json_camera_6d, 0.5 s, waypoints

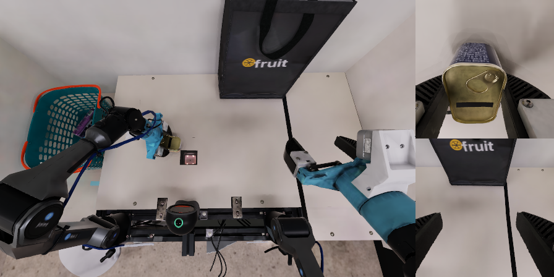R 238 11 359, -3 -53 84, 100 -5 1, 93. L -161 19 658, 22 28 93, 11 -96 27, 54. Camera 812, 0 -30 -95
{"right": {"position": [0.238, 0.011, 0.359], "rotation": [-0.036, -0.844, -0.535, 0.999, -0.047, 0.006], "gripper": 0.093}, "left": {"position": [-0.161, 0.019, 0.658], "rotation": [-0.969, -0.040, 0.243, 0.107, -0.958, 0.267], "gripper": 0.054}}

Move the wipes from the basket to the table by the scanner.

{"right": {"position": [0.238, 0.011, 0.359], "rotation": [-0.036, -0.844, -0.535, 0.999, -0.047, 0.006], "gripper": 0.093}, "left": {"position": [-0.160, 0.016, 0.649], "rotation": [-0.968, -0.034, 0.250, 0.103, -0.958, 0.268], "gripper": 0.093}}
